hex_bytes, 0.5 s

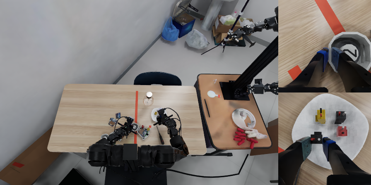R 162 1238 478, -30 78 56, 88 0 47, 15. L -55 1269 424, 33 77 55, 86 0 -51, 4. Camera 1291, 0 87 49, 100 -1 0

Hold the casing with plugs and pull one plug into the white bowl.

8118028BD7FA80B817AB2800800800800800800FFF
